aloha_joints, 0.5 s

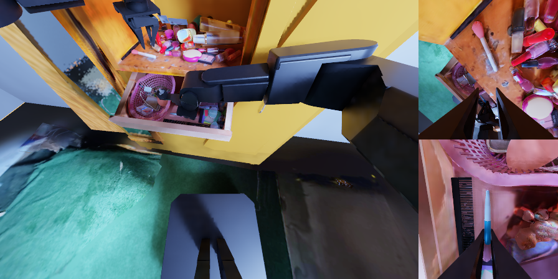R joints -77 6 98 -87 -67 -5 63, 546 117 -123, 23 28 -93, 97 -18 19, 11. L joints 101 -22 -102 65 99 83 -81, 700 235 64, 12 17 -98, 67 -74 -4, 31. Torso joints 100. Base. Camera 217 26 247, 50 0 -87, 0 -100 0
[1.766, -0.392, -1.774, 1.130, 1.729, 1.447, -1.419, 0.31, -1.336, 0.110, 1.706, -1.522, -1.165, -0.091, 1.097, 0.11, 0.100, 0.000, 0.000, 0.000]

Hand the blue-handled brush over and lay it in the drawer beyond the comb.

[1.767, -0.353, -1.827, 1.006, 1.910, 1.388, -1.298, 0.30, -1.335, 0.110, 1.706, -1.522, -1.165, -0.092, 1.097, 0.00, 0.100, 0.000, 0.000, 0.001]
